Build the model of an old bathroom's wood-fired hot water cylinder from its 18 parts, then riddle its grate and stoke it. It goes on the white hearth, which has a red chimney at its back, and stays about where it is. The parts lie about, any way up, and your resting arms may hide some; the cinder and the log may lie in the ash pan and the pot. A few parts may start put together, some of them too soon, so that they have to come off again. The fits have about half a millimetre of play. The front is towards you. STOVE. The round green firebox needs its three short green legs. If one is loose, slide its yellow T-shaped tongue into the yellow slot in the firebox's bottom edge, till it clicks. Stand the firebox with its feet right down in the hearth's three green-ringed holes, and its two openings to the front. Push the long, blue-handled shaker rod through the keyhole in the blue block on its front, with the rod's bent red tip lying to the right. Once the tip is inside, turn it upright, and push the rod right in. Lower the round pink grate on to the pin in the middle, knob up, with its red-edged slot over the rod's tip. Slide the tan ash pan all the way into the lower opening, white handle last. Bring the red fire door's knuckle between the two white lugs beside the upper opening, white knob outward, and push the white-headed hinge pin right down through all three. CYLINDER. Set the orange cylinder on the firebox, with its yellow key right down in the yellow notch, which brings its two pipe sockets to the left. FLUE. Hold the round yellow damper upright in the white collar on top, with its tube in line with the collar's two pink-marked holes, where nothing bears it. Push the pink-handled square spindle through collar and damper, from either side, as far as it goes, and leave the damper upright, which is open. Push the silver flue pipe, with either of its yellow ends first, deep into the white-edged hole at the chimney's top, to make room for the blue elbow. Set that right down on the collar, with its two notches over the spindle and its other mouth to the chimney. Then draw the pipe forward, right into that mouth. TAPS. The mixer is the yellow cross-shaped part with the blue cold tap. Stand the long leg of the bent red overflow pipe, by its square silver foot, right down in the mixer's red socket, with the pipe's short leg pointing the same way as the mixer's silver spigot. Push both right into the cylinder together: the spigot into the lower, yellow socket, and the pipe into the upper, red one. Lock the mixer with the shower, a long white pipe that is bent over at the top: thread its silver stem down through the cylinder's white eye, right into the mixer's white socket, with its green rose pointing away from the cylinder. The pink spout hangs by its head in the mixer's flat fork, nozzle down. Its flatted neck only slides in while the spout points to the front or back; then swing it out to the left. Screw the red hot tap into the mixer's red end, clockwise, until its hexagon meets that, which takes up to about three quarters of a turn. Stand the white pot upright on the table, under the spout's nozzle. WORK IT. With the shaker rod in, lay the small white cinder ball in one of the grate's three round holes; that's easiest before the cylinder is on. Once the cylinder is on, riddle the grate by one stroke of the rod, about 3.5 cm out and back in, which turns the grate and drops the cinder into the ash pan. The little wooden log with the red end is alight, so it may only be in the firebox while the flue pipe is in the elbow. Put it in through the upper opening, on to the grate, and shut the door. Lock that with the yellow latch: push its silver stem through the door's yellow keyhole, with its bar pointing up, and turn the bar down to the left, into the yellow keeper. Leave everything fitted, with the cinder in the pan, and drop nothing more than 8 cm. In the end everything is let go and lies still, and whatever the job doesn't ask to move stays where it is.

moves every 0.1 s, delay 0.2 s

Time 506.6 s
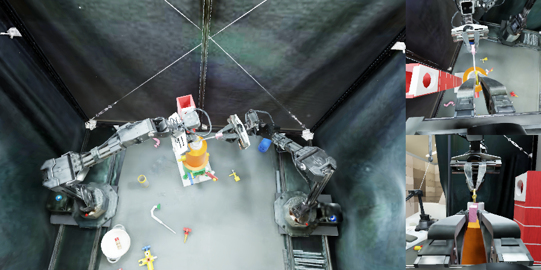C564 R522724362412468466535502407009 L505715353567571519529499404003

L498505502
L497505502
L497500500
L498497500
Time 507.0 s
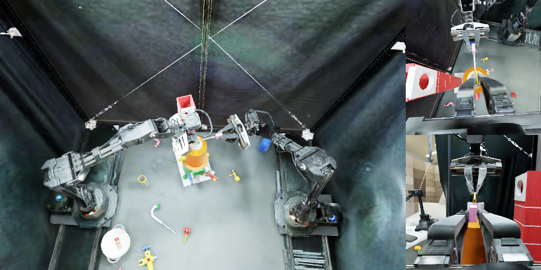C564 R522724362412468466535502407009 L505717354567571520529499404003

L498497500
L498496500
L498497500
L498497501
L498497500
L498497500
L498497500
L498496500
L498496500
L499497500
L499497499
L499497500
L499498500
L499498500
L499498499
L499498500
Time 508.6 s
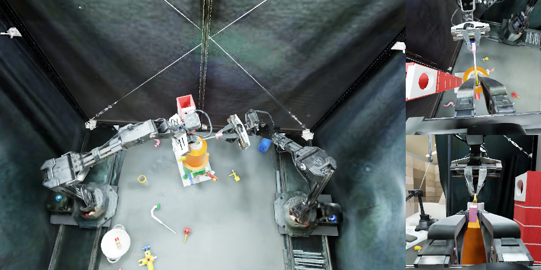C564 R522724362412468466535502407009 L505717354567571520529499404003

hold
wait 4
L499502501
L498504502
L498506502
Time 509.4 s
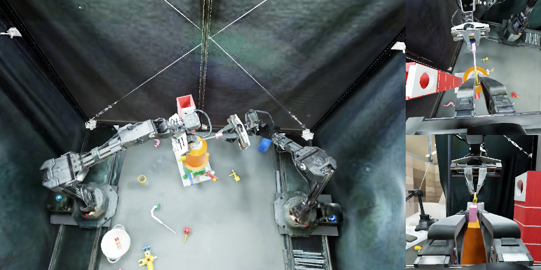C564 R522724362412468466535502407009 L505717354568571520529499404003

L499506502
L498508502
L499507502
L499506502
